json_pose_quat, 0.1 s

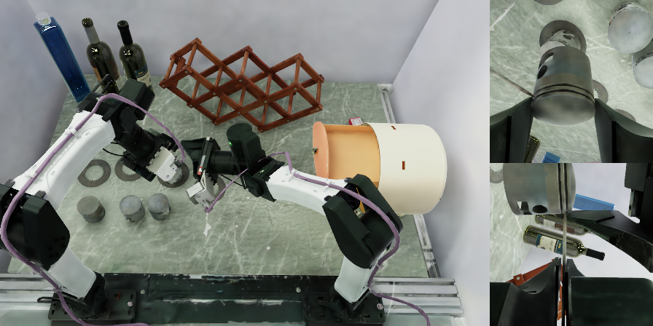R 341 96 205, 21 94 -28, -6 29 95, 2. L 321 175 180, 7 -34 -94, -80 55 -26, 57. Camera -150 -23 944, 52 -3 -85, 0 -100 4
{"right": {"position": [0.341, 0.096, 0.205], "rotation": [0.101, 0.039, 0.798, 0.593], "gripper": 0.002}, "left": {"position": [0.321, 0.175, 0.180], "rotation": [0.047, 0.444, -0.878, 0.171], "gripper": 0.057}}

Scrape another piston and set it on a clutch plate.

{"right": {"position": [0.342, 0.095, 0.204], "rotation": [0.101, 0.042, 0.798, 0.593], "gripper": 0.000}, "left": {"position": [0.325, 0.173, 0.183], "rotation": [0.043, 0.444, -0.877, 0.178], "gripper": 0.016}}
